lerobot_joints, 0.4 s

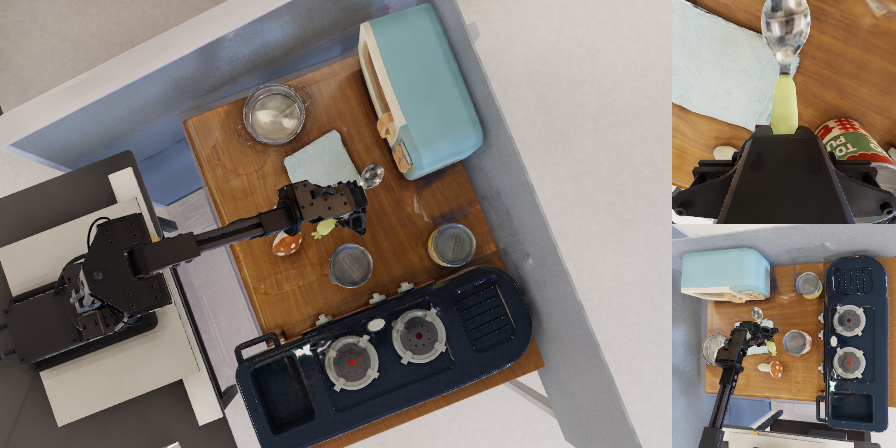R joints -1 24 3 1 62 -29, 366 -2 75, -1 0 -100, 46 -89 -1, 20. Camera 329 -81 1008, 3 7 -100, 94 -35 1
{"j1.pos": -0.8, "j2.pos": 24.3, "j3.pos": 3.1, "j4.pos": 0.5, "j5.pos": 62.4, "j6.pos": -29.0, "grip.pos": 36}

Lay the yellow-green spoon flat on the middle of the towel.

{"j1.pos": 2.5, "j2.pos": 26.7, "j3.pos": 2.4, "j4.pos": 0.2, "j5.pos": 61.4, "j6.pos": -60.4, "grip.pos": 0}
